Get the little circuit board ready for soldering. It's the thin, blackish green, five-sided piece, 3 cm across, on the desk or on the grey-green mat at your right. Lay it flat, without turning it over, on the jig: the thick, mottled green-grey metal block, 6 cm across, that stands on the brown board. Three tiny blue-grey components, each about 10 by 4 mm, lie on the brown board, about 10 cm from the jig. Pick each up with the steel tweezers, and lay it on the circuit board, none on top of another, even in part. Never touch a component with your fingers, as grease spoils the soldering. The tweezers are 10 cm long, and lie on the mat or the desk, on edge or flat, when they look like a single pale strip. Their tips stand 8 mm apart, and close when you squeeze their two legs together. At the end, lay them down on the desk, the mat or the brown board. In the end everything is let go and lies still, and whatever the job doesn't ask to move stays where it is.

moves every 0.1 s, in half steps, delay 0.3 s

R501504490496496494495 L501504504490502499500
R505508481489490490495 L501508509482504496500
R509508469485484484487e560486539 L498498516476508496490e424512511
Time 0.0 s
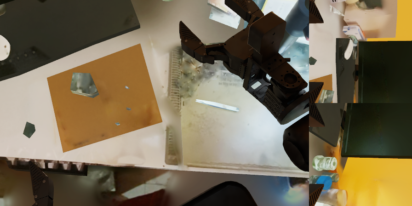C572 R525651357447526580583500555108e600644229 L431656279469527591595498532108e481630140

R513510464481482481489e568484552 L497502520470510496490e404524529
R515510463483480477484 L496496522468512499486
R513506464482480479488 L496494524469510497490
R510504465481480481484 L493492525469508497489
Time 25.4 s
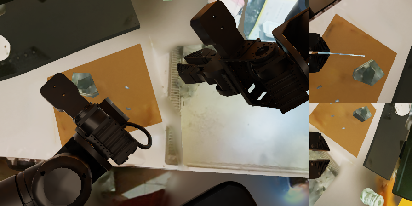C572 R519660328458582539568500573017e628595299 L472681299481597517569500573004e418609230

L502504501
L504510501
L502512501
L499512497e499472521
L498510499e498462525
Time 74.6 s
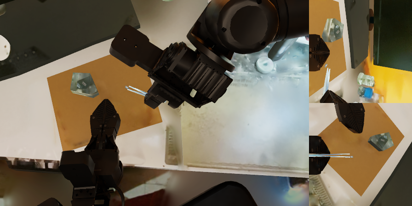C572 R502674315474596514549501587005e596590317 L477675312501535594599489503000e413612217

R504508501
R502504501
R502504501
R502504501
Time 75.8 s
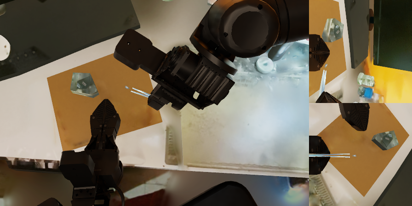C572 R504676316475596514548500588005e596591317 L477675312501535594599489503000e413612217

R490502503
R488500504
R488498504
R490498505
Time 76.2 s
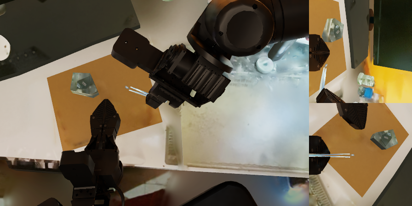C572 R502678317475596514548500588005e595591317 L477675312501535594599489503000e413612217

R493498502
R496498499
hold
hold
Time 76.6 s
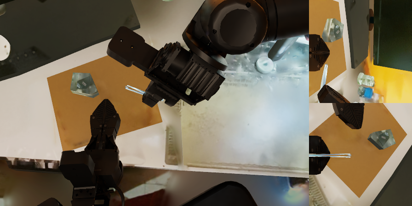C572 R501678318475596514548500588005e593591317 L477675312501535594599489503000e413612217

R498498499500500500495
R498498499500500500495
hold
hold
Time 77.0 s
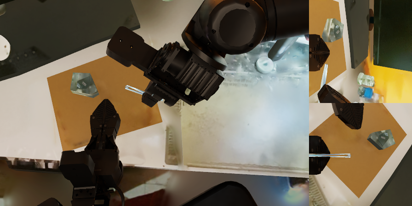C572 R500678318475596514548500588005e593591317 L477675312501535594599489503000e413612217

hold
R496478499500504500504
R492454497500508500500
R469442497499512502500
R452442498499516502500
R460458498500512500500
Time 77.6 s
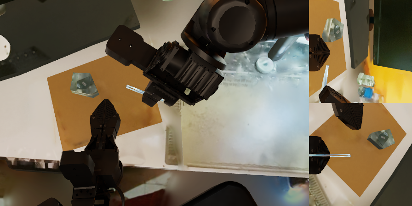C572 R501675317476596514550500587004e592591318 L477675312501535594599489503000e413612217

R451478500500514500500
R442494501500516500500
R442498496498514499500
R465500498498510499500
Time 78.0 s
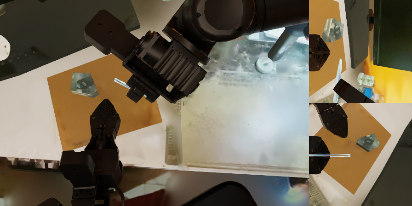C572 R493666316478596516558500581004e586588319 L477675312501535594599489503000e413612217

R473506499500506500500 L507500505
R477510500500506500500 L512500508
R477512498 L516500510
R483512500499504497500 L512502507
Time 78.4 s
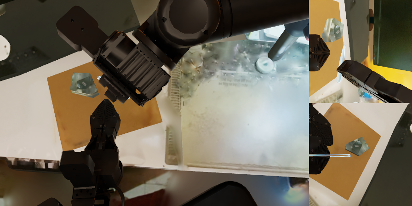C572 R484665316479596517565500576004e576589319 L477675312501535594599489503000e414612217

R485510501 L511502506
R487510500 L509502505
R487510500500502500500 L509500505
R485510499 L509500505
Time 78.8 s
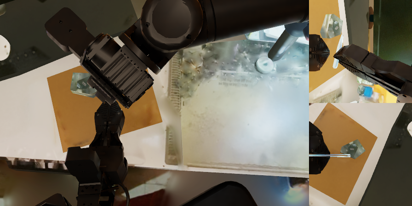C572 R479667316480596518567500574004e572590318 L479675314501535594599489503000e415613219

R487508500500504500500 L507500505
R494506500 L504502501
R500504500e497492501
Re499492502
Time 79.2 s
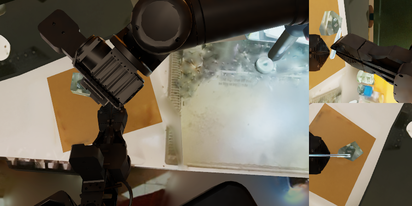C572 R477668316481597518568500573004e569591318 L481675315501535594599489503000e416614220

hold
hold
hold
R498506499 L502498501
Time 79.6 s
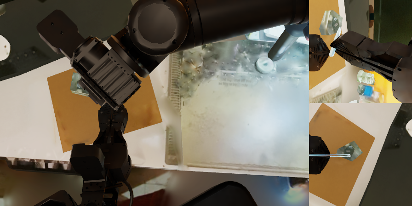C572 R476669316481597518569500572004e568590318 L481676315501535594599489503000e416614221

R498510499499498502500 L501496503
R501510503 L501496503
R503508503 L502496501
R501504503
R501504503
